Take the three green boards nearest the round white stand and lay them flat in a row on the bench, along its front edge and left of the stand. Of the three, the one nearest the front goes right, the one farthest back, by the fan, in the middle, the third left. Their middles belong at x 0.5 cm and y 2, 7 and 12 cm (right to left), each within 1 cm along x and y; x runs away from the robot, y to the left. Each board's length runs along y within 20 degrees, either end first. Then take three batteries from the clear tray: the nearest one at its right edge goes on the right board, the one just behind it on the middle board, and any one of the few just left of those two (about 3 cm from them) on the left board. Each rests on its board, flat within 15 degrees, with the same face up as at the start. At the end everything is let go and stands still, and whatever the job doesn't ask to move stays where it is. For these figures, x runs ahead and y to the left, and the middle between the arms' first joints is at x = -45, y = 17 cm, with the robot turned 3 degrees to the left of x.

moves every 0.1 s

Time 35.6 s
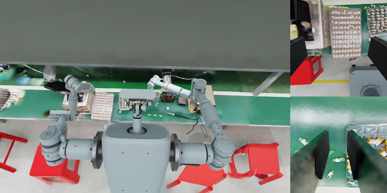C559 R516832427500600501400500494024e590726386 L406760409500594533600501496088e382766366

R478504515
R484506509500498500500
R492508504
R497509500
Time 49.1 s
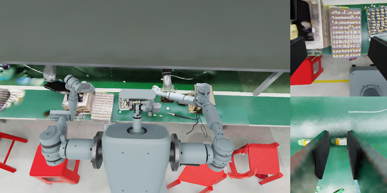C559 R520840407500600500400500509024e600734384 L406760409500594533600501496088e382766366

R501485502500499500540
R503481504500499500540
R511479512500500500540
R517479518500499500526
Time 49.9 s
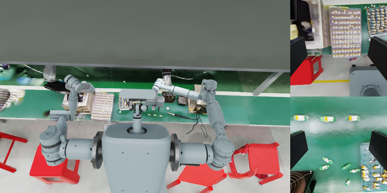C559 R526828413500600500400500507088e606726386 L406760409500594533600501496088e382766366

hold
hold
hold
hold
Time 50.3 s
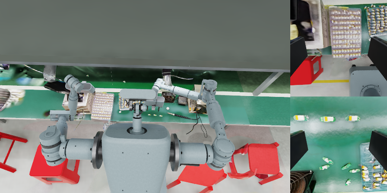C559 R526828413500600500400500507088e606726386 L406760409500594533600501496088e382766366

hold
hold
hold
hold
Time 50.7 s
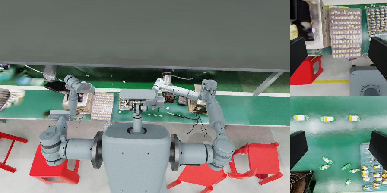C559 R526828413500600500400500507088e606726386 L406760409500594533600501496088e382766366

hold
hold
hold
hold
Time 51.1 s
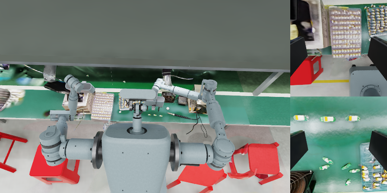C559 R526828413500600500400500507088e606726386 L406760409500594533600501496088e382766366

done
